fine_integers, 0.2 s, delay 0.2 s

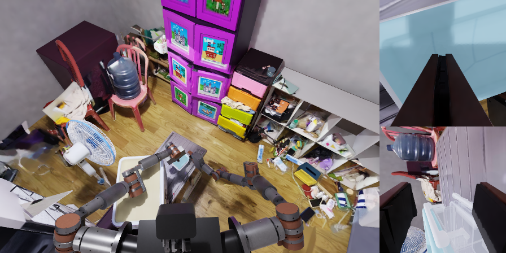R 605 -68 76, 76 56 -33, -27 -19 -94, 43. L 554 28 102, 9 -14 -99, 50 -85 17, 0. Camera -94 -34 1548, 54 -2 -84, -5 -100 0
60492,-6775,7604,-17433,8837,-6178,4343,55354,2829,10234,28736,7888,807,0

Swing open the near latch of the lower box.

60981,-7453,6561,-17537,8846,-6122,4374,55209,2904,10074,28743,7937,677,0
